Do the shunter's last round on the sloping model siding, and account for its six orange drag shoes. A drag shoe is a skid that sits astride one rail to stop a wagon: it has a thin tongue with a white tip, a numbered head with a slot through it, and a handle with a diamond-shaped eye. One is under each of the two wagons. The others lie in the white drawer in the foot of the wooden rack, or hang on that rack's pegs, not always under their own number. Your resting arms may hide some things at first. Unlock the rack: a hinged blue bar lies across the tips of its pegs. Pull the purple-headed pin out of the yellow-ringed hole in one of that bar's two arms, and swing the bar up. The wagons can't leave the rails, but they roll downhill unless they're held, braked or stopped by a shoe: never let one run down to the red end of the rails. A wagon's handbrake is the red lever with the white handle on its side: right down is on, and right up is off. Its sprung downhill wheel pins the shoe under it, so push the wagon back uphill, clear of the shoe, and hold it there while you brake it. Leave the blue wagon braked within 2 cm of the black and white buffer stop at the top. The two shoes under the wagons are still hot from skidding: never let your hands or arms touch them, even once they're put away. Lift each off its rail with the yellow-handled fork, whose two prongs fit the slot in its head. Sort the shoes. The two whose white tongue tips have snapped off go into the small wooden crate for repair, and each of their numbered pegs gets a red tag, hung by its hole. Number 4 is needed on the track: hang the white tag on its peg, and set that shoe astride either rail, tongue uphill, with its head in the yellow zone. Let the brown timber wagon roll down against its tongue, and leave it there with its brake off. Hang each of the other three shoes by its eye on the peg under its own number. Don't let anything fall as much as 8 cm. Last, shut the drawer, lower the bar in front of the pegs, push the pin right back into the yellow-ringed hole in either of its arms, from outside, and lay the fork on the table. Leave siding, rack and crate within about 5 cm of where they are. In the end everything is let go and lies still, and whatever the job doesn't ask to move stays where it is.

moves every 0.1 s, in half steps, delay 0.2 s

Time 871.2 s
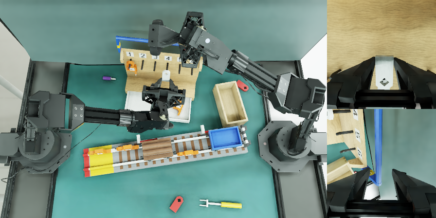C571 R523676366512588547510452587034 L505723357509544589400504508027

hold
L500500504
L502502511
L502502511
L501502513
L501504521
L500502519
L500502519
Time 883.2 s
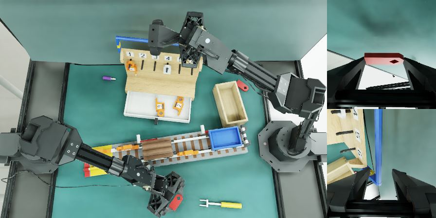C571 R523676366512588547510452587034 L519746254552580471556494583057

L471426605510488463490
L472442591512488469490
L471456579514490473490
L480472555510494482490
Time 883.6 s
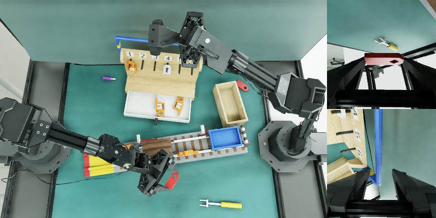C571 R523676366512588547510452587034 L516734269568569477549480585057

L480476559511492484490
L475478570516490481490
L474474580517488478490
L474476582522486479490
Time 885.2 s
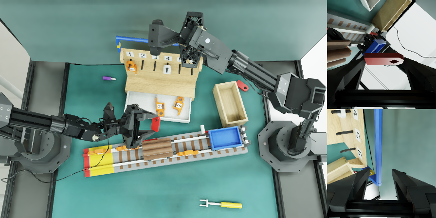C571 R523676366512588547510452587034 L501718319587539530509427568057

L468498577530478503490
L473502562525482503490
L473502566526480505490
L470502573531476509490
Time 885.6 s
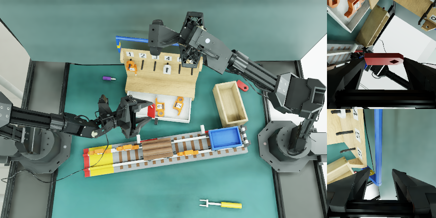C571 R523676366512588547510452587034 L496715331583531546500416555057

L473508559522480510490
L473506562522478510490
L471504567528476511490
L477502557522480510490
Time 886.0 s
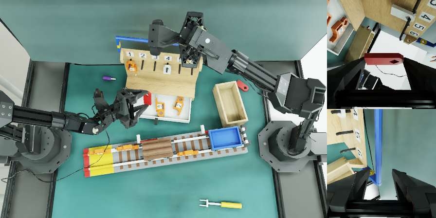C571 R523676366512588547510452587034 L493713340577526558497410544057

L479500553520482509490
L482496551520482509490
L484496550520482509490
L487498539516486507490
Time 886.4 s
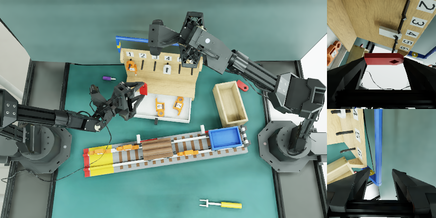C571 R523676366512588547510452587034 L489711349569521569497405532057

L491504534511490507490
L495508529509494506490
L496508528508496505490
L499508524508496505490
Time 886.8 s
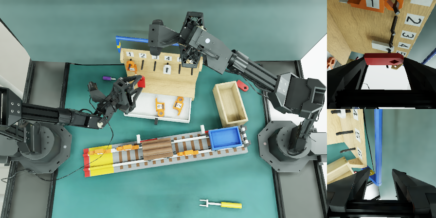C571 R523676366512588547510452587034 L487710354564518575497404526057

L499508524505498504490
L500508523
L498508523505498504490
L499508517
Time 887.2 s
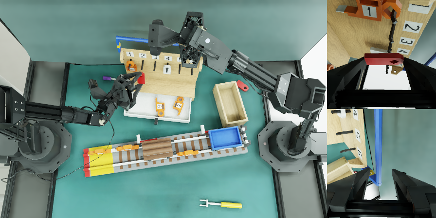C571 R523676366512588547510452587034 L487711358562517576497403524057

L499508510
L498506508
L499506506
L499506506
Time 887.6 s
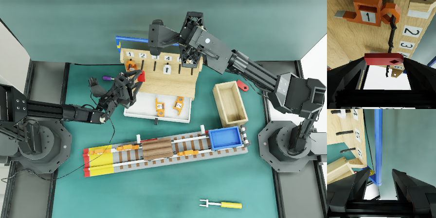C571 R523676366512588547510452587034 L487711359562517576497403523057

L499506506
L499504506
hold
hold
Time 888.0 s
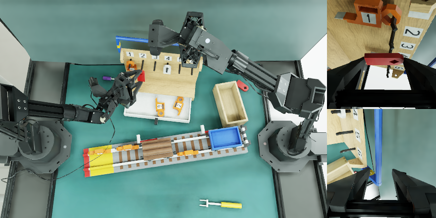C571 R523676366512588547510452587034 L487711360562516577498403523057

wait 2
L499502506
L500504512
L501504516
L502504511
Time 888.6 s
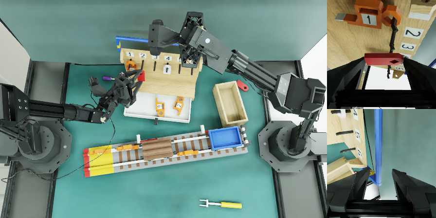C571 R523676366512588547510452587034 L487712361562516577499402522057

hold
hold
hold
hold
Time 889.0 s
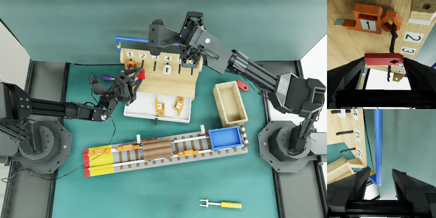C571 R523676366512588547510452587034 L487712362562516577499402522057

L500502504
L500504512
L500502512
L500504512
L500504512
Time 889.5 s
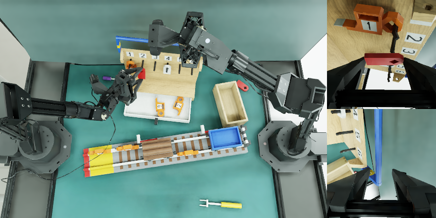C571 R523676366512588547510452587034 L487712363562517577498403522057

L501504509
L502504511
L501502513
L502502511
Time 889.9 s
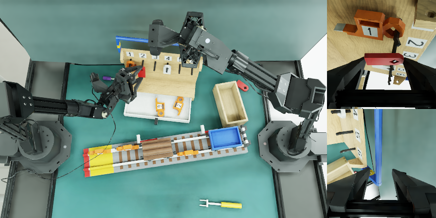C571 R523676366512588547510452587034 L487713365562517577498403522057

L500502512
L501502513
L499502510
L498500513
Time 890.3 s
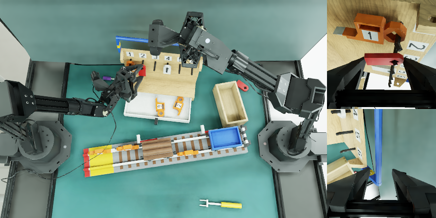C571 R523676366512588547510452587034 L488714367562517577498403522057

L501502513
L502500511
L501498506
L501498502
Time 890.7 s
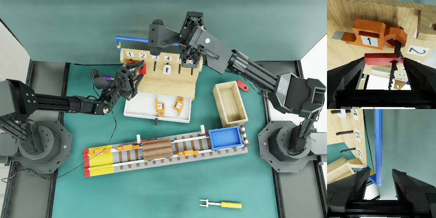C571 R523676366512588547510452587034 L488714369562517577498403522057

hold
hold
hold
R492500486500514507500 L500498500500500500514
R482500476498530515500 L498500501500500500511
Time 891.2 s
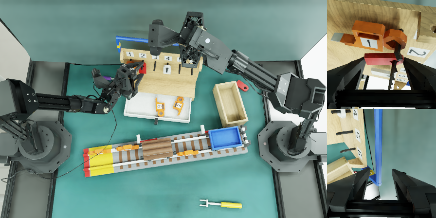C571 R523676366512588547510452587034 L488714369562517577498403522057

R472510466498536523505 L486494485500500500509
R466522460498536523505 L475492468
R467540462497536521506 L462476451502500496500
R468552463497534521500 L459462441503502493500
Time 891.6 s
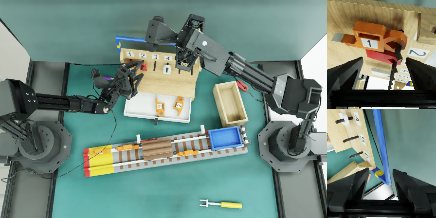C571 R520677362511589544534455583038 L486714368561517577498403523065

R477546474498522513500 L467466455504502495500
R481544477497518511500 L474452474505500490500
R484546477498520513500 L480436487505500485500
R482552476498524513500 L480422491507500481500
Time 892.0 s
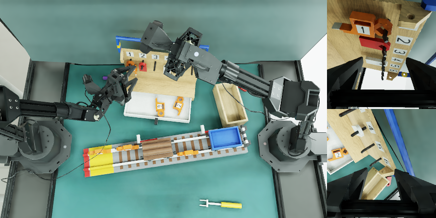C571 R516684358509591541552461576041 L481707361562513577493402521065

R487534480499516510500 L486448492506502487500
R486534478499514510505 L486448492506502487500
R485546479498518513505 L486438490507502484500
R484554475498522515500 L483422492506500480500
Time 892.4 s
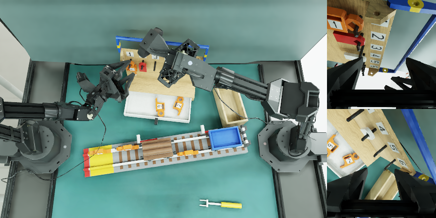C571 R514692355508592539564465568043 L479695360563503578483403518065

R489538479499514510500 L489444493505500485500
R487542480499516510500 L491440494505502485500
R485550476498520513500 L491430494506502482500
R481562474500522514500 L490414492508502479500
